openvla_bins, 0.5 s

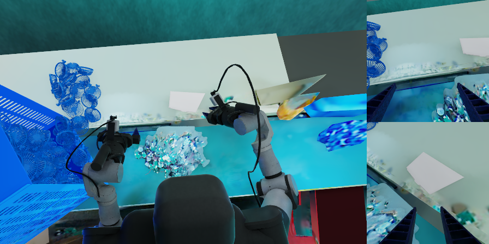R 113 -54 1158, -54 -24 80, 76 -56 35, 41. L -257 26 1053, 5 -55 83, 100 7 -2, 103. Camera 1220, -1 -35 -94

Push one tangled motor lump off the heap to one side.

95 145 149 98 158 126 99 128 128 128 128 128 128 255
